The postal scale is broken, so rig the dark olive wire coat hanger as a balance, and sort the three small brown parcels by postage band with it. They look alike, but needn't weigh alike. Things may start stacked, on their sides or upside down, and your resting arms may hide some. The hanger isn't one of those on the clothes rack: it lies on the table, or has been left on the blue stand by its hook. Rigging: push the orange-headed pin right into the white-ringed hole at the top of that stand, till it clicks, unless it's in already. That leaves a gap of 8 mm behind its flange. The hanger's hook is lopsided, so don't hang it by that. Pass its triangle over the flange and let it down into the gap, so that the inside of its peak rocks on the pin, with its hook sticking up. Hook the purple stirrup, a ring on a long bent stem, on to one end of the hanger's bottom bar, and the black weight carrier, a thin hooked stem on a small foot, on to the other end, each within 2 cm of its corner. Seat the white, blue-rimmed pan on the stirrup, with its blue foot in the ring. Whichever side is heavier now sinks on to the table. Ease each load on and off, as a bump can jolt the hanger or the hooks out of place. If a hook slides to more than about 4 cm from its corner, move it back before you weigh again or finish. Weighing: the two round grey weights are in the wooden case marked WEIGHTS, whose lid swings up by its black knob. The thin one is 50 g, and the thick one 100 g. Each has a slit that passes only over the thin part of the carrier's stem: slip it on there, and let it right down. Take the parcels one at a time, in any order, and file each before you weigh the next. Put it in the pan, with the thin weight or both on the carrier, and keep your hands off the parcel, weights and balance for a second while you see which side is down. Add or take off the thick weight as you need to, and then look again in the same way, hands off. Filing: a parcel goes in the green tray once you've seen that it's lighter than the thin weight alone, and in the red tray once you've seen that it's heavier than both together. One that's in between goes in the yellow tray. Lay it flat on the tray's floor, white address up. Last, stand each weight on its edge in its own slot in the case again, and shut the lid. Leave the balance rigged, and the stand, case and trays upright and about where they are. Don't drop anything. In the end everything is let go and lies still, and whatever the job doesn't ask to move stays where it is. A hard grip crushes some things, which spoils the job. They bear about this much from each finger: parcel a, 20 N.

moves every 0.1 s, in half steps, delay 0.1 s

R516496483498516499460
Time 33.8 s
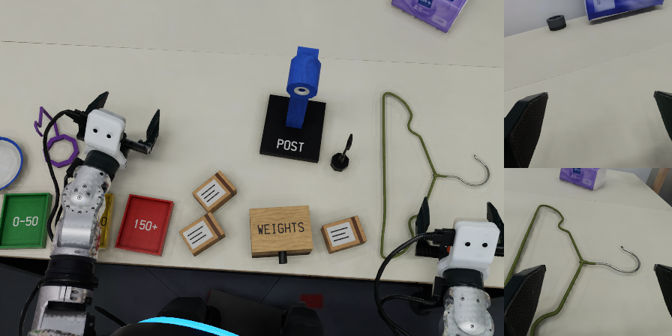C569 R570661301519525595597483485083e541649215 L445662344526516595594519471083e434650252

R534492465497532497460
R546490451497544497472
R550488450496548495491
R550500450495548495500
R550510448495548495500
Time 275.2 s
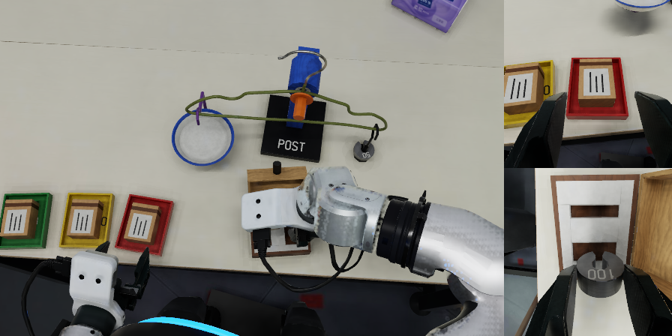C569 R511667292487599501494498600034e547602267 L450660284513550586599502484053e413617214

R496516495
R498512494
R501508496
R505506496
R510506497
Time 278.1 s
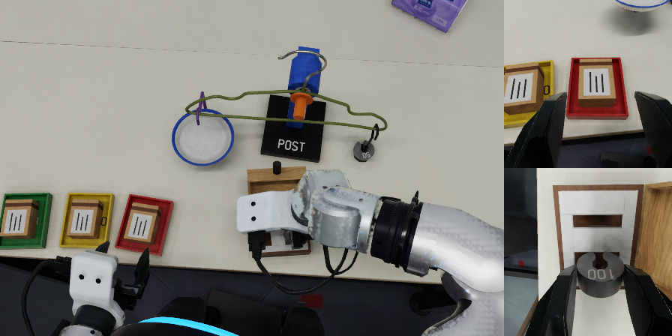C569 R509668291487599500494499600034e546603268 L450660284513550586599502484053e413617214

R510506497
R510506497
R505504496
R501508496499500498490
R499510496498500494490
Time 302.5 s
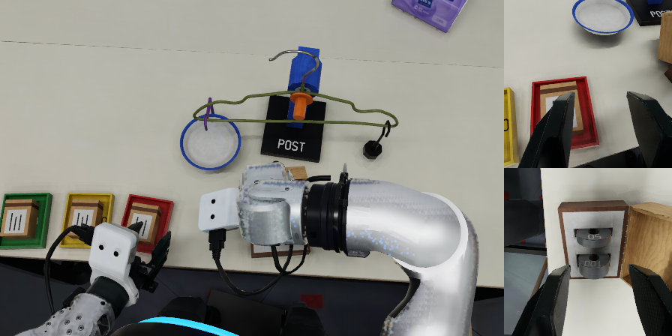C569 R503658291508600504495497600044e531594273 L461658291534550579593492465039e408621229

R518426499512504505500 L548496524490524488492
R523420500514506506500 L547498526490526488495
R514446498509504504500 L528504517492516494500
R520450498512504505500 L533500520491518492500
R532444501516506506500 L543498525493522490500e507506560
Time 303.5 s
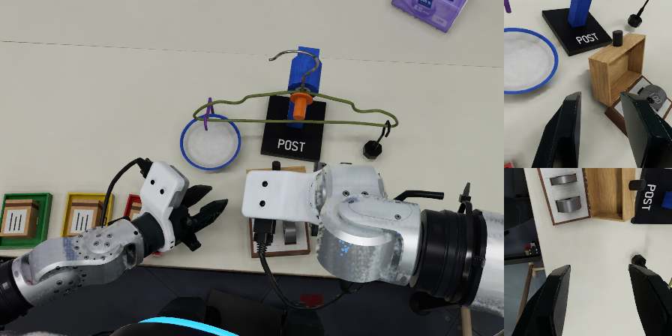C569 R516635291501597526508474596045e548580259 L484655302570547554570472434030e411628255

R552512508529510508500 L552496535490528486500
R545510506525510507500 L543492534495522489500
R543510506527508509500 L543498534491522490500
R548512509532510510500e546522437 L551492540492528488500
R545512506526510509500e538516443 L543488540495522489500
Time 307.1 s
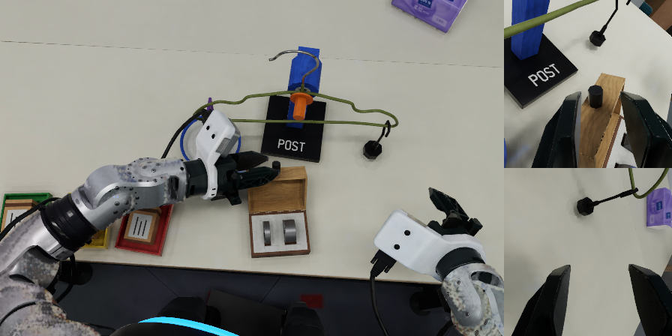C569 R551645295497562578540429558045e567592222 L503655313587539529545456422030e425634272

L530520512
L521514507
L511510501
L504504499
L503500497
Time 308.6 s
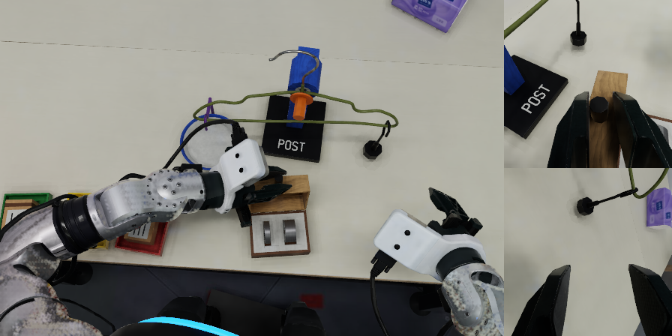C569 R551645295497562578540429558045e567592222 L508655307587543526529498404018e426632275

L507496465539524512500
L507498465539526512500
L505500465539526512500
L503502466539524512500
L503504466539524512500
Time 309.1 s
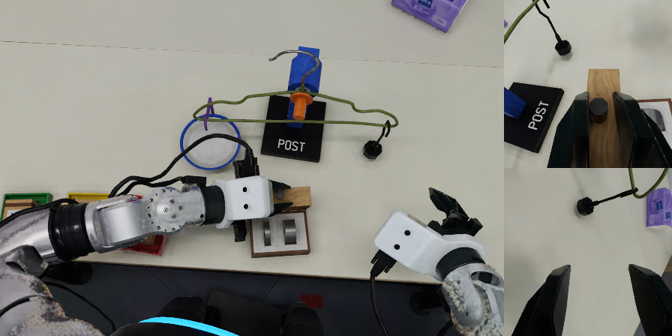C569 R551645295497562578540429558045e567592222 L509654300587544523511528405018e424629275

L503504466537524512500
L501508466536524510500
L501510466536526510500
L501512468538526510500
L501514468539526512500
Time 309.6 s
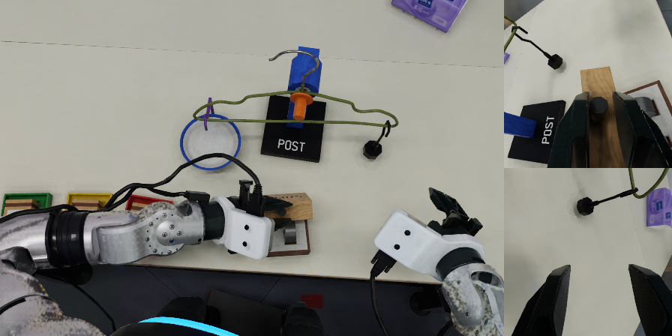C569 R551645295497562578540429558045e567592222 L509654295587545520494551414018e423627276

L501516468539526512500
L499518469538526510500
L499520469536524510500
L499520469536524510500
L500522471538524510500
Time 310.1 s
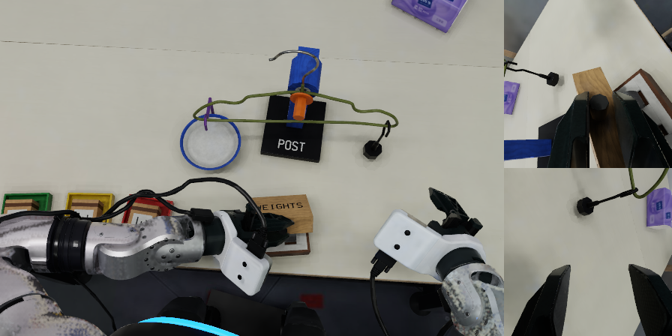C569 R551645295497562578540429558045e567592222 L509657289587546517473573437018e423626276

L500524471538526510500
L500526471538526508500
L501528473536526509500
L499530475536526509500
L500532477538526510500
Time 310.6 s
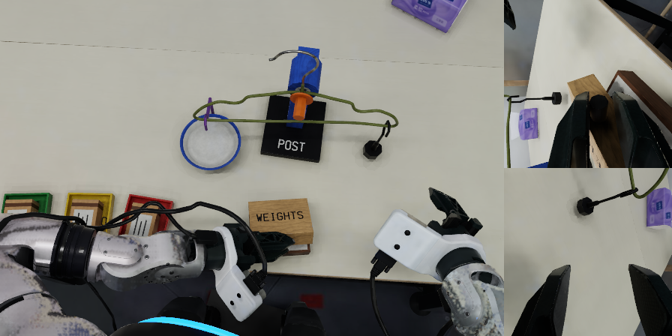C569 R551645295497562578540429558045e567592222 L509661284587547514461584462018e423626277

L498536480538526508500e505514496
L499536484536524509500
L499526490523516506500
L498524492520514505500
L498522494518512505500
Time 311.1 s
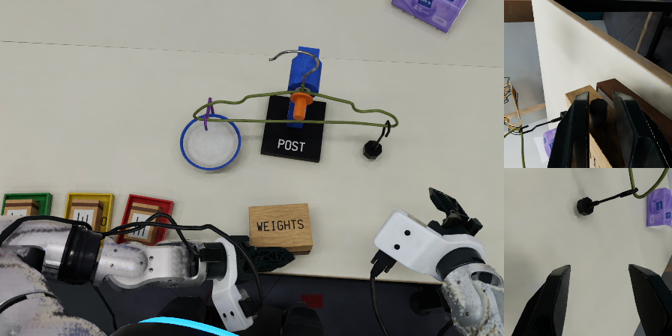C569 R551645295497562578540429558045e567592222 L510668280587549510452587493018e425628277

L498524494520514505500
L499518496514510504500
L498512499507504502500
L496510499
L494500502492492502512
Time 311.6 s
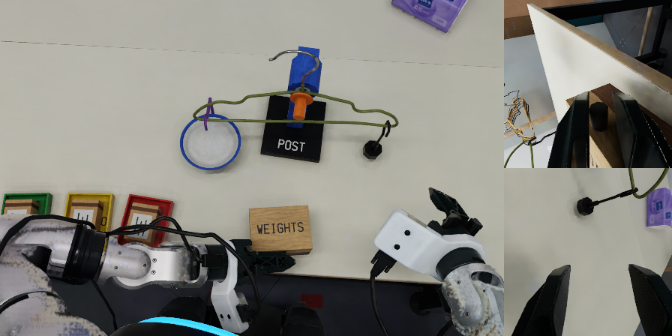C569 R551645295497562578540429558045e567592222 L510670279587548508451587506018e426629277

L495490504482486501512
L497490503483486499507
L500494500489492497500
hold
hold
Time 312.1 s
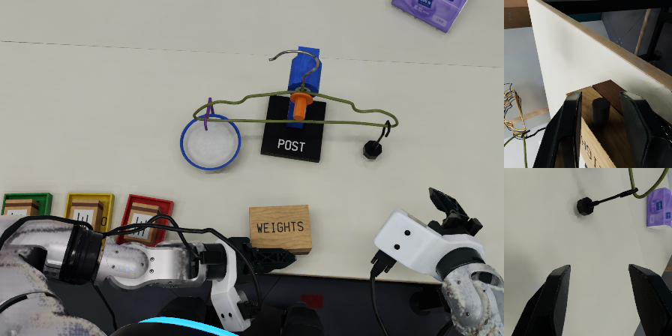C569 R551645295497562578540429558045e567592222 L509669279586549510451587498029e425628277

hold
L478488496
L457476494
L449460490
L458448485
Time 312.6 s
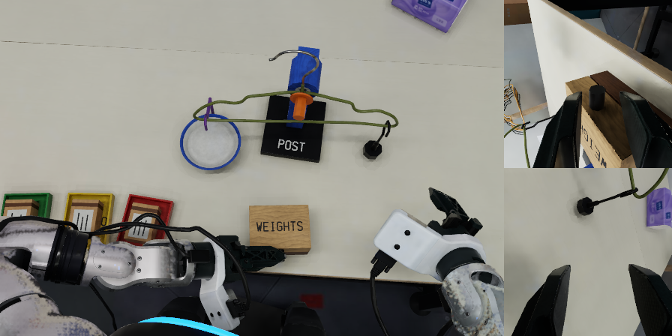C569 R551645295497562578540429558045e567592222 L504667280586550512450587497029e421624275

L468436482
L472428483
L485450484
L496476485
L504496486
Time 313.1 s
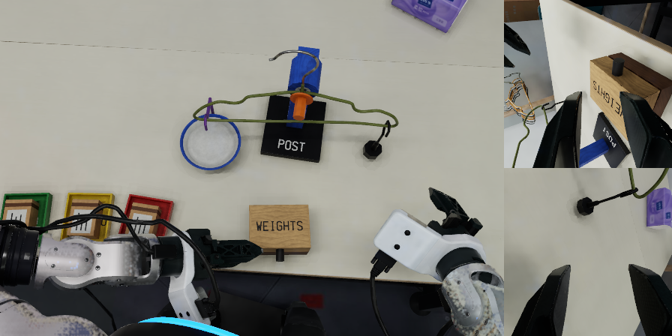C569 R551645295497562578540429558045e567592222 L497655280586550513450587497029e414612271

L500500494
L501502496
L499502496
L499502496
hold
hold
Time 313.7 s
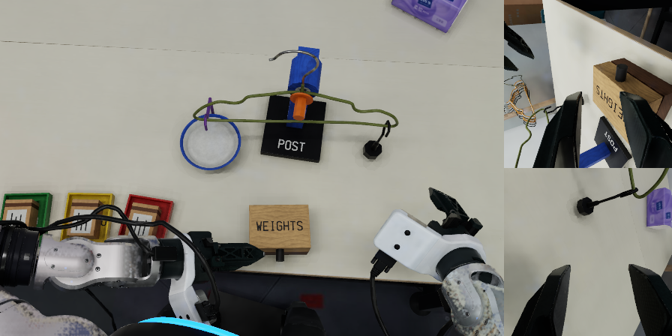C569 R551645295497562578540429558045e567592222 L497654278587549511451587497029e414612271

hold
L516508512497498511500
L529512523493496519500
L530510525495496518500
L521514529497492518500
L518512526498494513500
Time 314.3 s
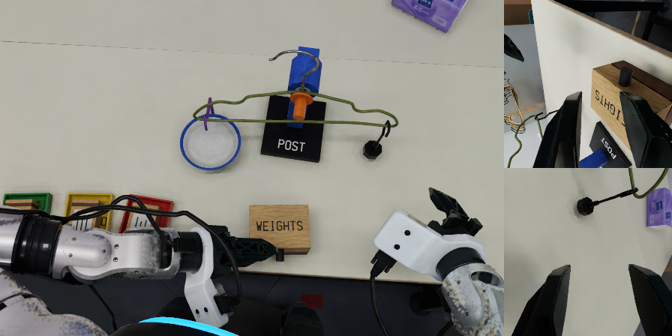C569 R551645295497562578540429558045e567592222 L502656280583555509445583494029e418615275

L520510526497494511500
L515508525499496511500
L511504518502496506500
L509504516
L509504516
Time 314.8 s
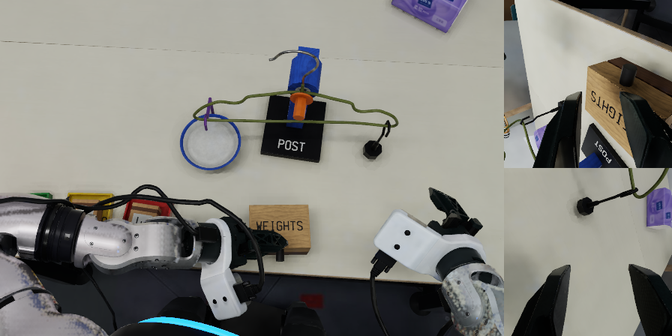C569 R551645295497562578540429558045e567592222 L505658283578562509438578490029e423618280

L511508516
L511508516
L510504514
L508500512
L505496511
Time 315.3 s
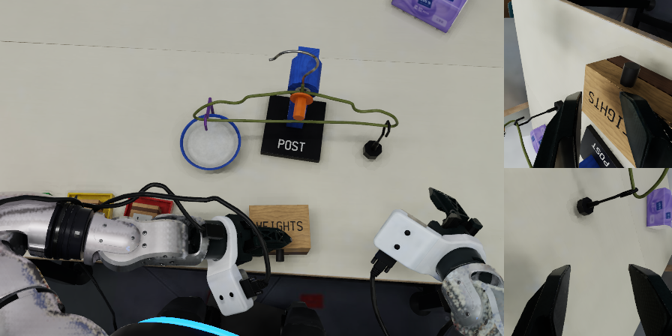C569 R551645295497562578540429558045e567592222 L507661284577563509438578488029e424620281

L505496509
L504494507
L504494507
L504494505
L502496506
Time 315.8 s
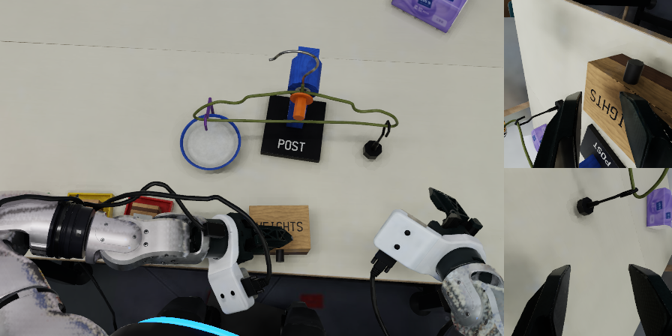C569 R551645295497562578540429558045e567592222 L507661285577563510438578489029e425620281

L501498504
hold
hold
L500502500
L500504500
L500506500
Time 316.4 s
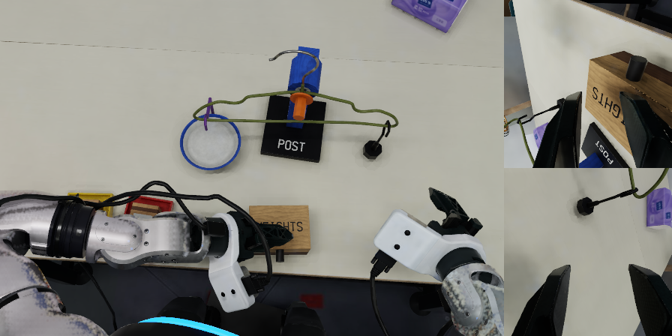C569 R551645295497562578540429558045e567592222 L507660286578562511438578490029e425620281

L499508498
L499510496
L499510496
L499510496
L499510496
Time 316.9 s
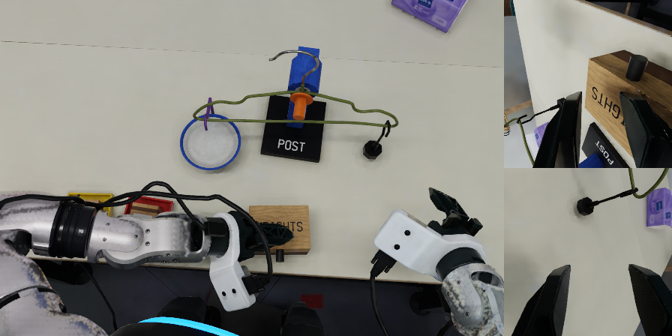C569 R551645295497562578540429558045e567592222 L507661286578562511439579491029e425620281

L496512495
L496514495
L495516495
L500500500500500500500
hold
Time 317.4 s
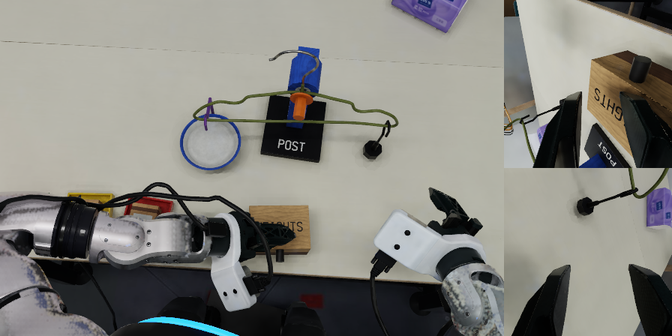C569 R551645295497562578540429558045e567592222 L508661286579560511440580492029e425621281

hold
hold
L491478492497500503500
L484456486493500506500
L477454479493500504500
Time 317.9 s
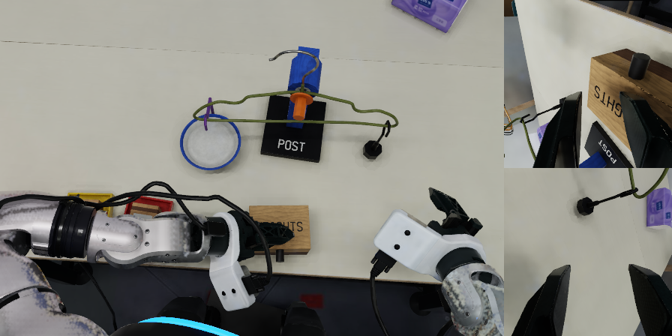C569 R551645295497562578540429558045e567592222 L507659286578562512439579492029e424620281

L479470477
L481486478
L484490482
L487492483
L487492485
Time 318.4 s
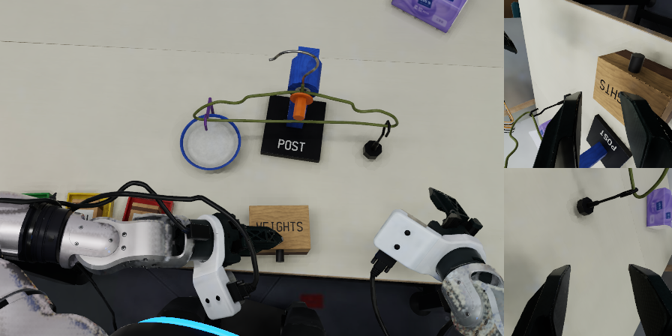C569 R551645295497562578540429558045e567592222 L503653283577563511438578491029e420614278

L488494487
L488494487
L492496488
L495500489e493506490
L498502492e496508493
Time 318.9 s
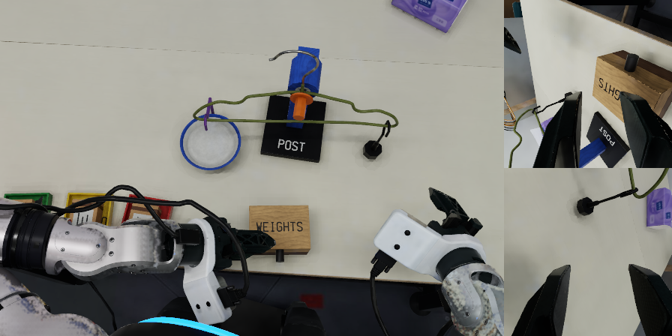C569 R551645295497562578540429558045e567592222 L500651281577563511438578491029e418612276

L499502496
hold
hold
hold
hold
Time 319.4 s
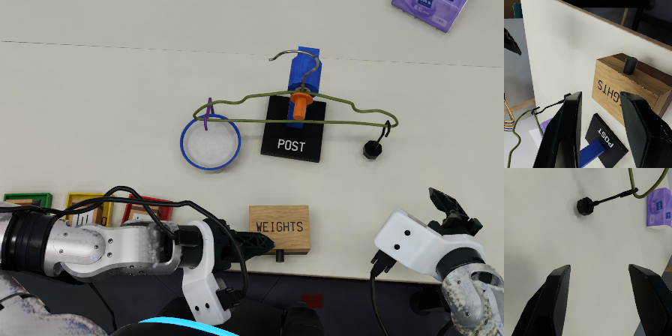C569 R551645295497562578540429558045e567592222 L500651281577563510438578490029e417613276

hold
hold
hold
hold
hold
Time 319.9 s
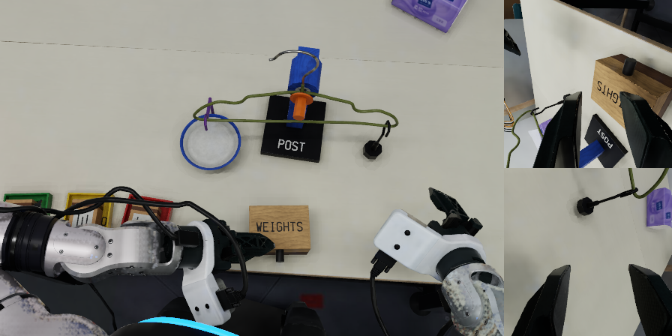C569 R551645295497562578540429558045e567592222 L500652280577563510438578489029e417613276

hold
hold
hold
hold
hold
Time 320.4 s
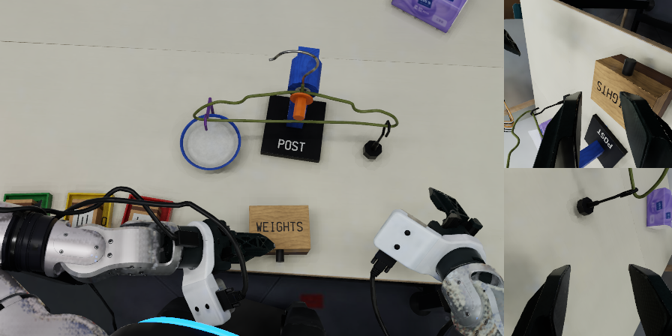C569 R551645295497562578540429558045e567592222 L500652280577563510438578489029e417613276

done
